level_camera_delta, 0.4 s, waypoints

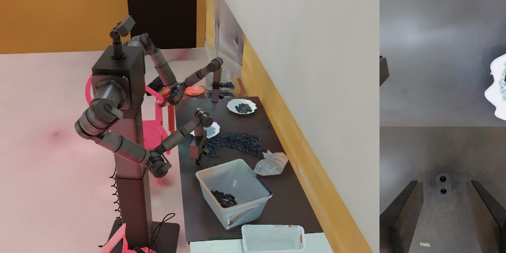R 46 1266 1524, 0 100 0, -32 0 -95, 28. L 153 1194 1975, -5 100 1, -10 0 -99, 80. Camera 1294, 0 56 83, 100 0 0

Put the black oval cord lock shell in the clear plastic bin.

R500505502500499500501 L500500500500500500500
